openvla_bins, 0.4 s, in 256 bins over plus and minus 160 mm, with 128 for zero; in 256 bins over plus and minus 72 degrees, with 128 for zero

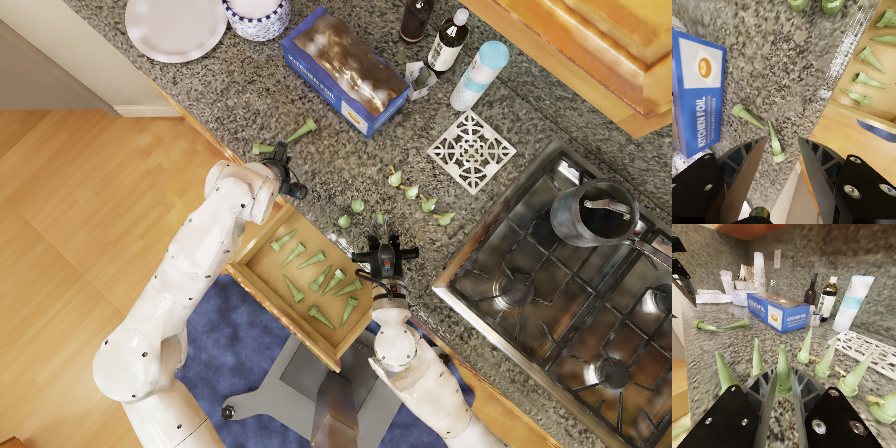R 104 -5 879, -4 -87 48, 99 -9 -8, 15. L -131 -124 872, 6 -24 97, -38 89 24, 40. Camera 952, 0 -14 -99

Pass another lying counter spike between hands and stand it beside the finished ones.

142 96 143 106 121 147 0 83 90 156 135 114 100 115
